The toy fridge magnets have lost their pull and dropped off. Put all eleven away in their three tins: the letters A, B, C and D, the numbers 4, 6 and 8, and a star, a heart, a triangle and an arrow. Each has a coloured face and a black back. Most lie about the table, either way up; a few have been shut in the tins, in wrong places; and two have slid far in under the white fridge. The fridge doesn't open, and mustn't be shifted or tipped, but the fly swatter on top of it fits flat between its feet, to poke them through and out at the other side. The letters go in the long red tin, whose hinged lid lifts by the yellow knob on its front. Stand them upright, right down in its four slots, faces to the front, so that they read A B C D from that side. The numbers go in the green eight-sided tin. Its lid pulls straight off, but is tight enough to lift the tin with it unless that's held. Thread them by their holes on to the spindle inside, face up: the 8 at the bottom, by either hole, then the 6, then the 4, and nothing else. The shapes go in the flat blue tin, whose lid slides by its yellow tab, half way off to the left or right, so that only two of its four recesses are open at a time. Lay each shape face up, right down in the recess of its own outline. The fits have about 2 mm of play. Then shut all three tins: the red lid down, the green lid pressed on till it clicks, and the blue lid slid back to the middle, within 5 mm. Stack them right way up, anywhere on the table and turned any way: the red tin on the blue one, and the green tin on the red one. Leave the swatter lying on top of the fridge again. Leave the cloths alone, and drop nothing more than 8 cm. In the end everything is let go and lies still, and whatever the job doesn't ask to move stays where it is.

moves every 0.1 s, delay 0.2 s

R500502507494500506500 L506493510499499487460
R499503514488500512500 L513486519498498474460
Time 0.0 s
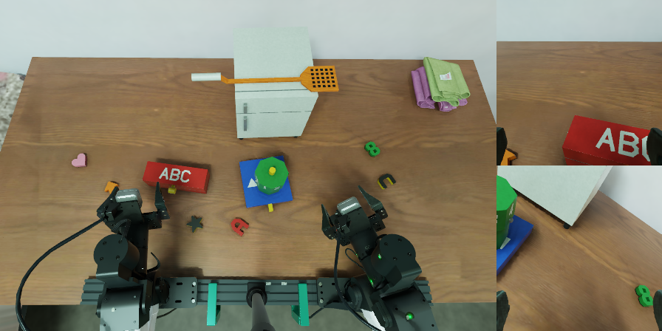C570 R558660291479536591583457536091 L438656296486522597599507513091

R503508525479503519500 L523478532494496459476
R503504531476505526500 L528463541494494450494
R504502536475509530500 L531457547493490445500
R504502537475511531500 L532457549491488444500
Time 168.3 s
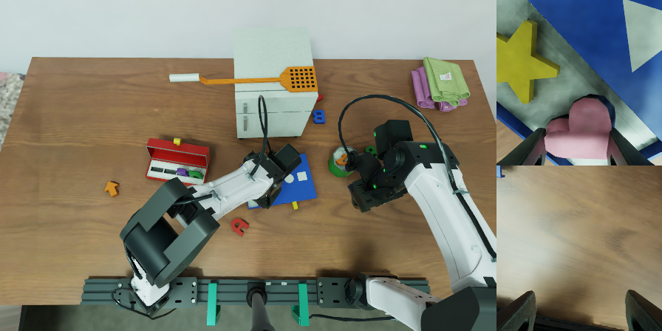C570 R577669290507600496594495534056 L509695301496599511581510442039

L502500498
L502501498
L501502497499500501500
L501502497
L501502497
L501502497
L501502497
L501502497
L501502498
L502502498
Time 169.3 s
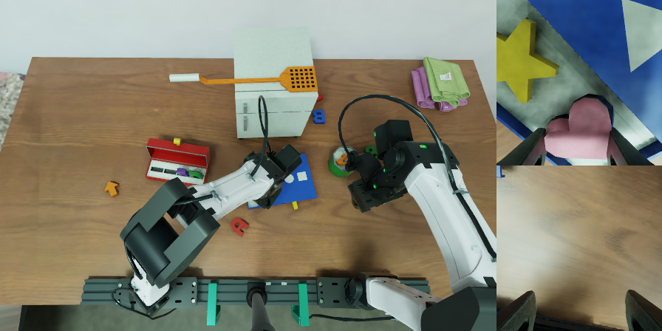C570 R577669290507600496594495534056 L509695301495599512581511443039

L501501499
hold
hold
L501499499
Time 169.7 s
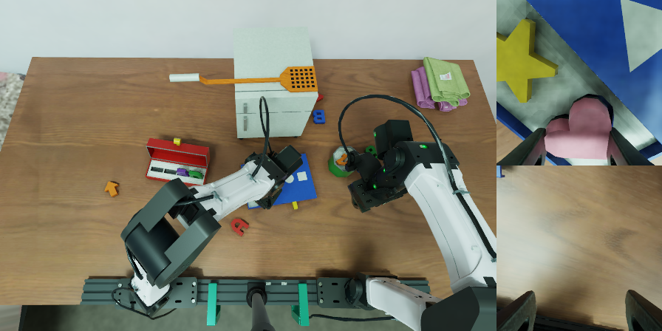C570 R577669290507600496594495534056 L509695301495599512581511443039

L501497499
L501494500500500499500
L501491500
L501489501501500498500
L501488501
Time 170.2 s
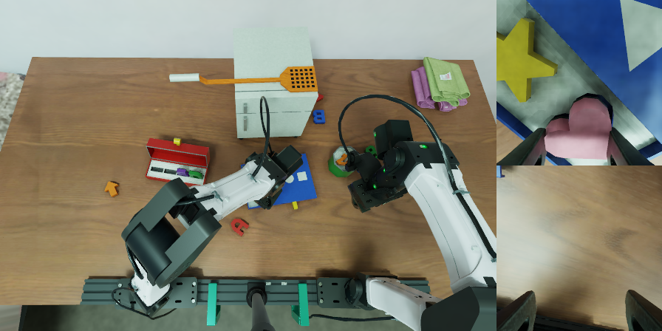C570 R577669290507600496594495534056 L509695301494599512581511443039

L502484503502500497500
L502480504502500497500
L502473505502500496500
L503466508503500495500
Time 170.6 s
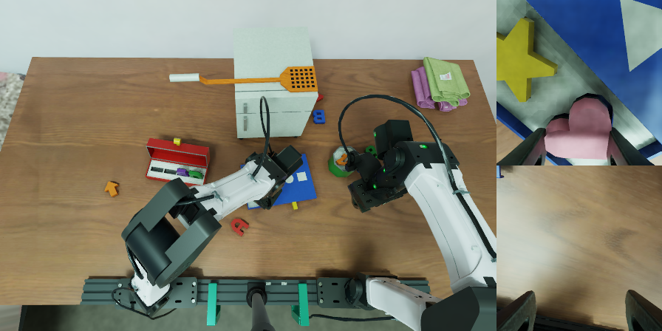C570 R577669290507600496594495534056 L509695301493599511581512442039

L504464511504500494500
L506463513506500493500
L508472515507501493500
L506482513506501493500
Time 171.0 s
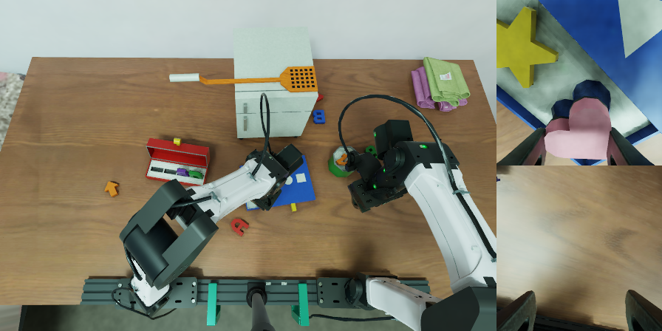C570 R577669290507600496594495534056 L508691299493599508581511442039

L505489512505501494500
L503493511505501495500
L500493509504500496500
L497493506503500498500
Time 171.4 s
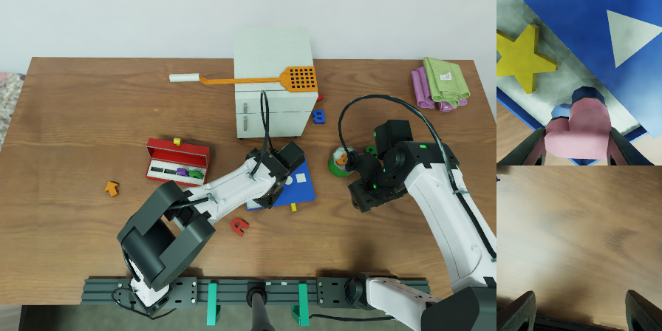C570 R577669290507600496594495534056 L510690301496599510581509442039

L496493505
L496493505
L496493505
L496493505
L497492505
L499492504502501498500
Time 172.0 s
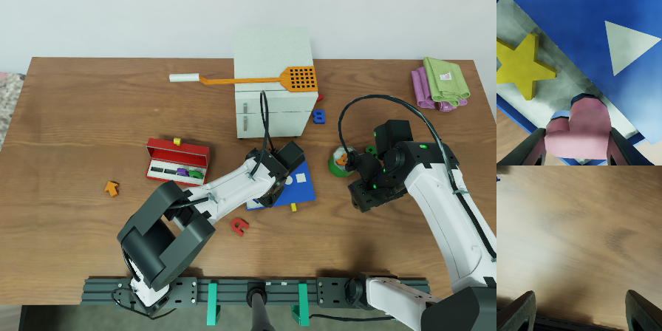C570 R577669290507600496594495534056 L510691301496599511581509443039

L500492503502501498500
L500494502
L500497501
hold
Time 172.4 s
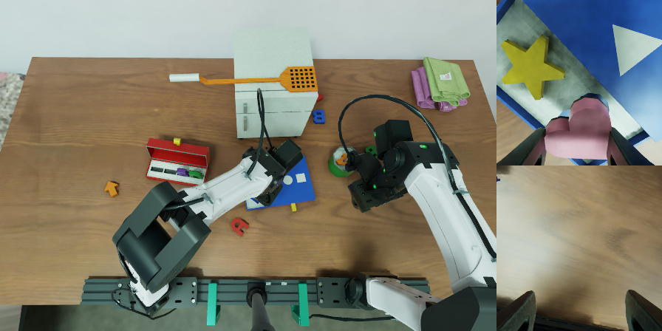C570 R577669290507600496594495534056 L509689302498599512581509442039

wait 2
L497504500
L494509501501499500500
L495511500
L498511500
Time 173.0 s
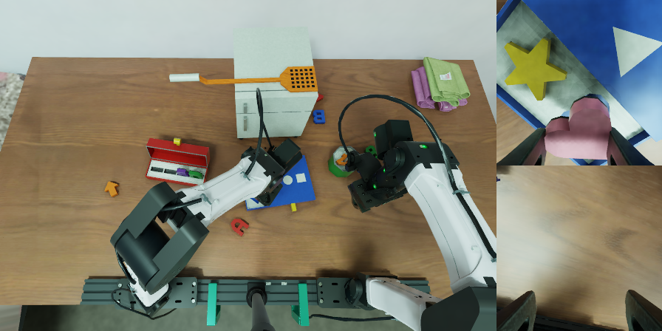C570 R577669290507600496594495534056 L509690303499599513581509443039

L500506501
L499505500
L498505499
L498505499
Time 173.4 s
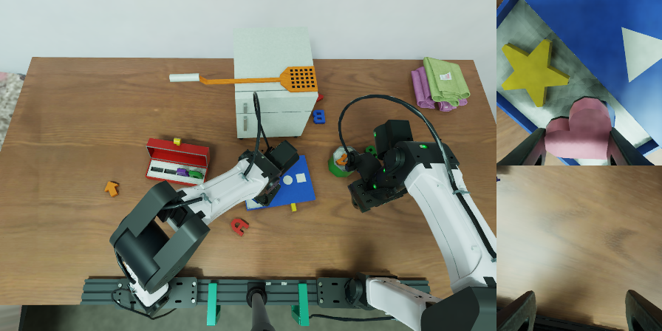C570 R577669290507600496594495534056 L509692303499599514582509443039

L499505499
L499505499
L499505499
L499504499
L499504499
L499504499
L499504499
L499503499
L499502500
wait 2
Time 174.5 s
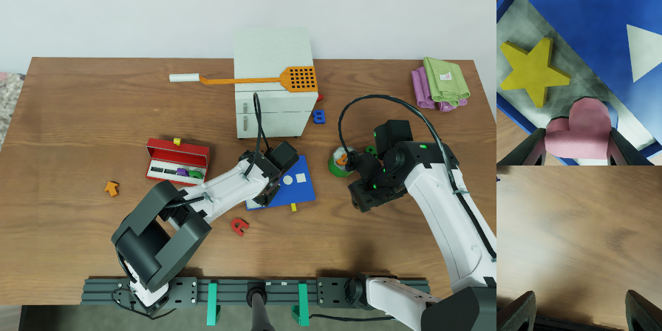C570 R577669290507600496594495534056 L508692303498599514582509443039

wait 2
L500501500
L500502500
L500503500
L500504499
L500504499499500501500
L499504499
L500502500
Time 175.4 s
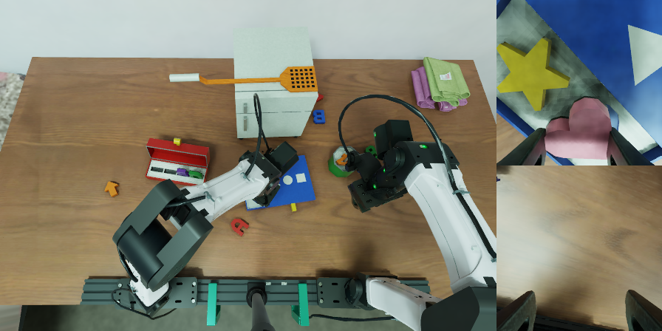C570 R577669290507600496594495534056 L508694303498599513582509443039

hold
L501499499
L501499497
L500499495499500501500
L500500493498499502500
L501500492
L502499492
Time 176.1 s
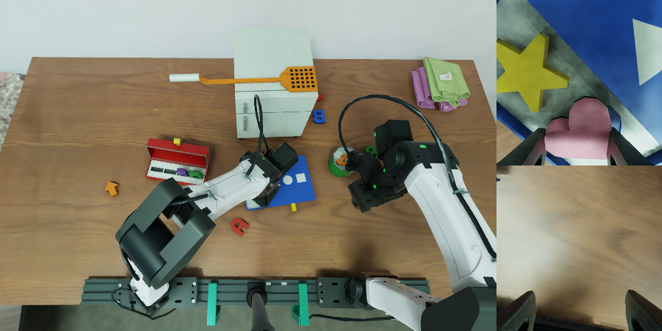C570 R577669290507600496594495534056 L508695302497599512582510443039

L503499494
L502499496
L501500496499500501500
L501501495
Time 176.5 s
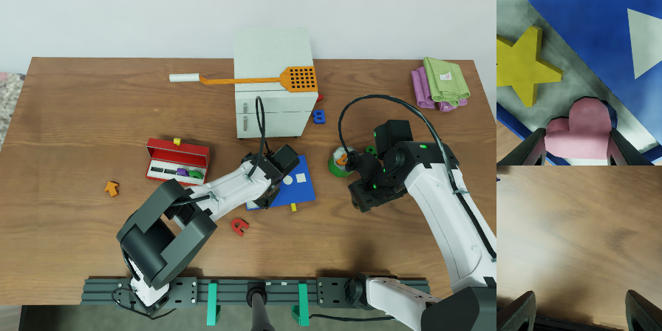C570 R577669290507600496594495534056 L508695301496599512582510443039

L501502496
L501502496
L501502495
L500502495
L500502495
L500502495
L500502495
L500502495
L500502496
L500502497
L500502498
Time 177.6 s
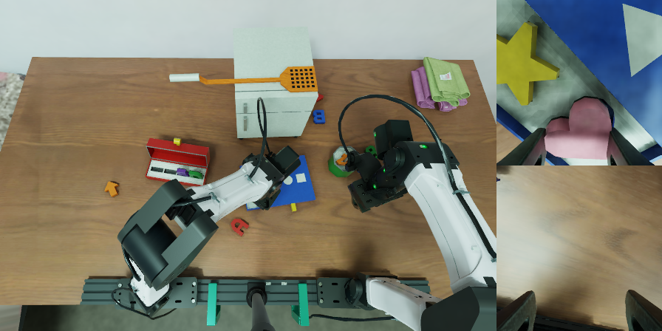C570 R577669290507600496594495534056 L508695301495599512581511443039

L500502498
L500501498
L500502498
L500501498
L500501498
L500501498
L500501498
L500499499
L500497499
L500494500
L500491502501500499500
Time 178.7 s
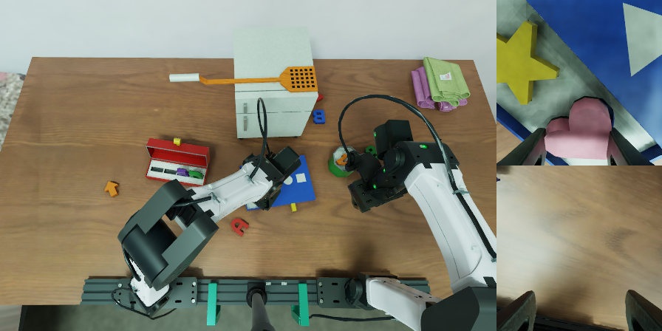C570 R577669290507600496594495534056 L508695300495599511581511443039

L501489503
L501487504502499498500
L501483505502499497500
L502479506502500497500
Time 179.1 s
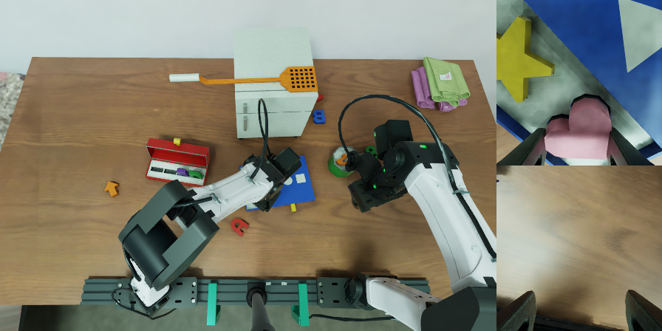C570 R577669290507600496594495534056 L508695299494599511581511443039

L503472508503500496500
L505465512504500495500
L508461516506500494500
L511459519507500492500
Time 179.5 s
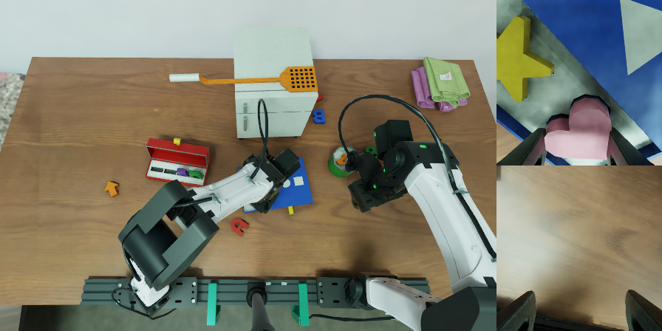C570 R577669290507600496594495534056 L506694297491599507581512442039

L512468520508500492500
L513477520508500492500
L512484519508500492500
L510488518507500493500
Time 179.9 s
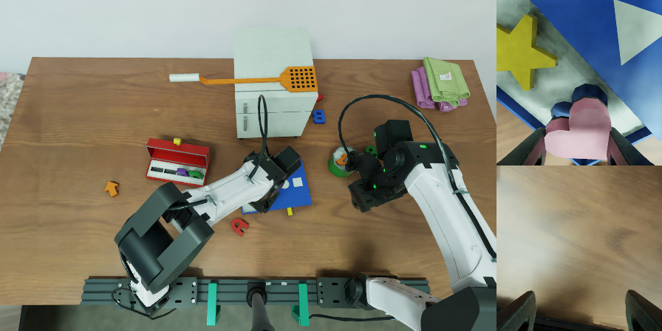C570 R577669290507600496594495534056 L506692297491599506581511442039

L507488515506500494500
L504488512505500496500
L503488511504500496500
L504487512504500496500
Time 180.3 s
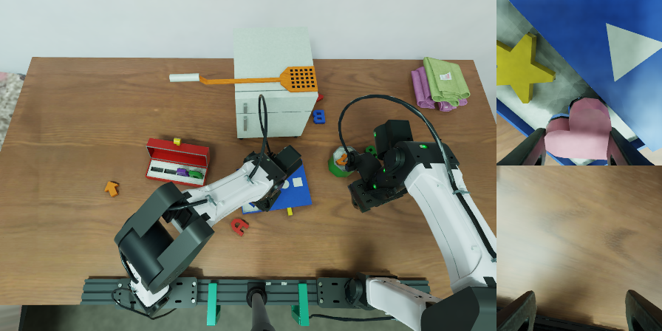C570 R577669290507600496594495534056 L508692298494599509581510442039

L504487512504500496500
L504487512504500496500
L504487511504500496500
L504488509504500496500
L505488507504500497500
L504491505503500498500
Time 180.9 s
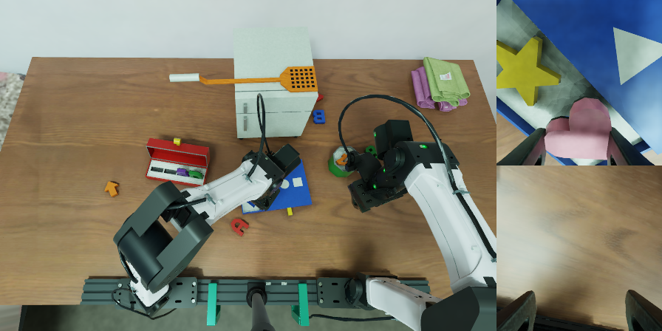C570 R577669290507600496594495534056 L507691300495599510581510442039

L503495504
L502497503
L502497503
L501498502
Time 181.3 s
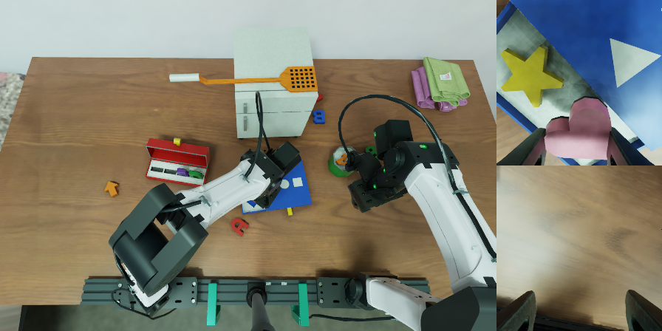C570 R577669290507600496594495534056 L508689301497599512581509442039

hold
hold
hold
L496501498
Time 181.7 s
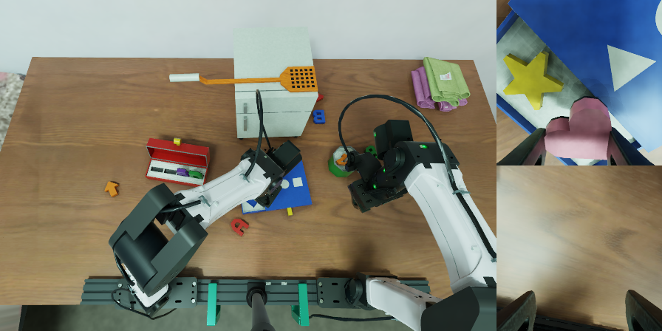C570 R577669290507600496594495534056 L509689301497599513581509442039

L492503497
L489504495501501500500
L486508492
L486513491498501503500
L489516492498500503500
L491517493498500503500
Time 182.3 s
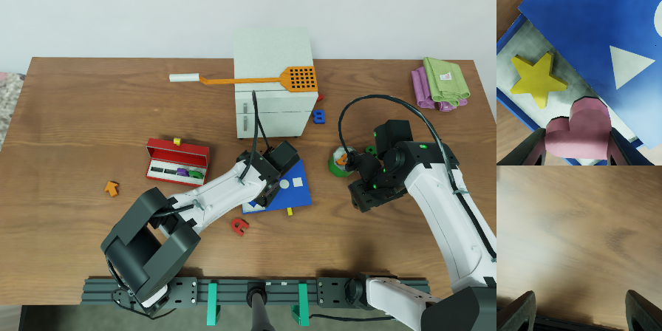C570 R577669290507600496594495534056 L508688301500599515581509442039

L490517493498500503500
L491516493497500503500
L490515492497500504500
L490514492497500504500
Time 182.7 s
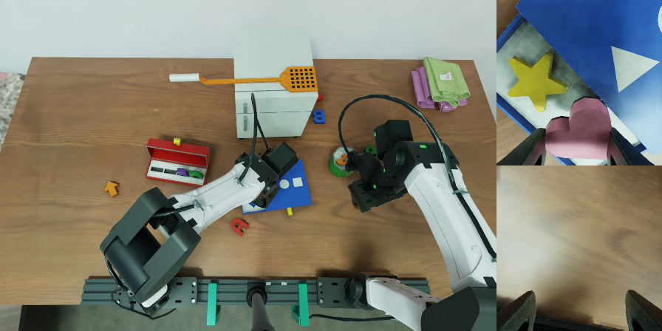C570 R577669290507600496594495534056 L508689302501599516581509442039

L490514493497500504500
L490514492497500504500
L490514492497500504500
L492512494497500503500
L495508496
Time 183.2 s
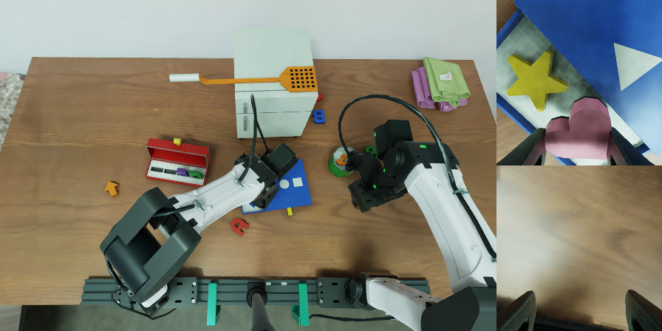C570 R577669290507600496594495534056 L507691301499599515581510442039

L497506498
L498505498
L499504499
L500502499
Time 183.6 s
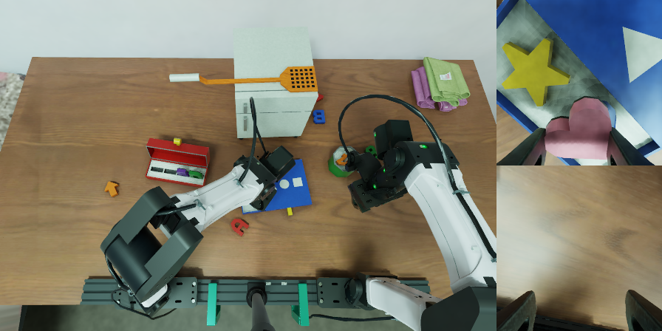C570 R577669290507600496594495534056 L506692300498599514581510442039

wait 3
L500501500
L500502500
L500503499
L500504499499500501500
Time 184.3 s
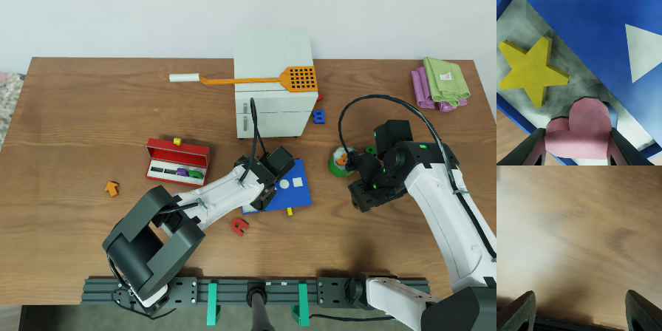C570 R577669290507600496594495534056 L506693300498599514581510442039

L500504499
L500503500
hold
hold
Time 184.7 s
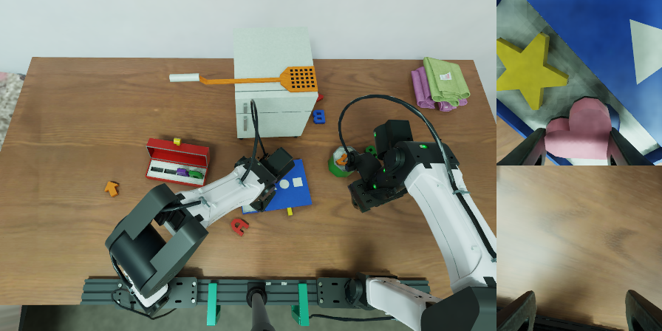C570 R577669290507600496594495534056 L505694300497599513581510442039

L501500499
L501500497499500501500
L501500495
L501500493498500502500
L501499493
L502499493
L503499494
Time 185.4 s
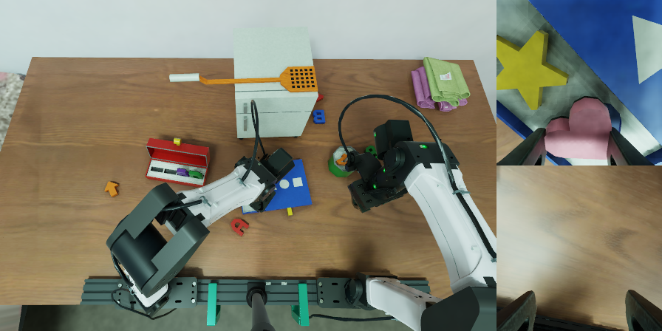C570 R577669290507600496594495534056 L505695299496599512580511442039

L503499495
L502500495499499501500
L502501494
L502502495
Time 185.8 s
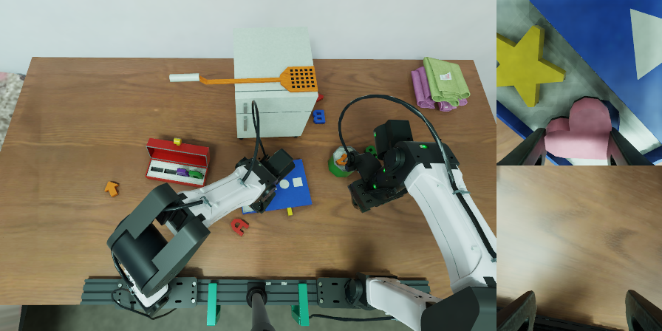C570 R577669290507600496594495534056 L505695299495599512581511442039

L502502495498499501500
L501502494
L502502495
L502502495
L502502495
L502502495
L502502495
L502502496
L501502496
L501502497
L501502497
